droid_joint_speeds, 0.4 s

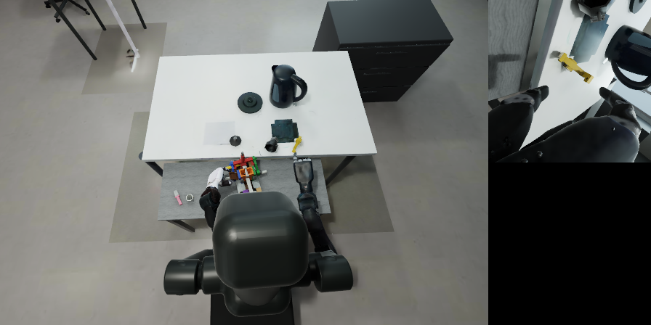R joints -7 -18 10 -22 -90 8 7, 468 -223 119, 80 -13 -58, 59 35 73, 57, tips -1 91 169, -5 167 181, -10 98 117, -31 99 119, -48 100 120. L joints -16 -14 9 -24 82 19 -61, 426 98 36, 12 -61 -78, 98 22 -3, 38, tips -7 107 159, -6 170 168, 8 110 110, 33 113 109, 41 114 111. Camera 40 24 1092, 40 1 -92, -2 -100 -2

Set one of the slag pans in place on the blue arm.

[0.00, 0.00, 0.00, 0.00, 0.00, 0.00, 0.00, 0.28, 0.000, 0.000, 0.000, 0.000, 0.000, 0.000, 0.000, 0.000, 0.000, 0.000, 0.000, 0.000, 0.000, 0.000, 0.000, -0.01, -0.01, -0.06, 0.01, 0.04, 0.06, 0.01, 1.00, 0.000, 0.000, 0.000, 0.000, 0.000, 0.000, 0.000, 0.000, 0.000, 0.000, 0.000, 0.000, 0.000, 0.000, 0.000]
